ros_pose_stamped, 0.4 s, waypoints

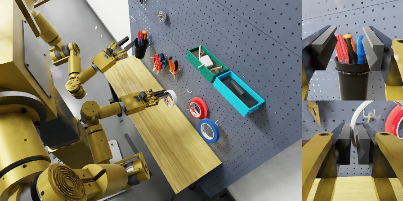R 475 -55 234, 97 13 -23, 13 -99 -2, 6. L 411 272 332, 92 37 16, 39 -90 -17, 32. Camera 198 -560 984, 22 54 -82, 93 -38 0
right_pose: {position: {x: 0.4746, y: -0.0546, z: 0.2340}, orientation: {x: -0.782, y: -0.044, z: -0.620, w: 0.046}}
right_gripper: {position: 0.0064}
left_pose: {position: {x: 0.4112, y: 0.2719, z: 0.3316}, orientation: {x: -0.644, y: -0.067, z: -0.732, w: 0.210}}
left_gripper: {position: 0.0325}

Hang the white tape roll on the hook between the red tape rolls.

right_pose: {position: {x: 0.4969, y: -0.0529, z: 0.2220}, orientation: {x: -0.743, y: -0.049, z: -0.667, w: 0.044}}
right_gripper: {position: 0.0000}
left_pose: {position: {x: 0.4109, y: 0.2717, z: 0.3318}, orientation: {x: -0.646, y: -0.070, z: -0.732, w: 0.206}}
left_gripper: {position: 0.0328}
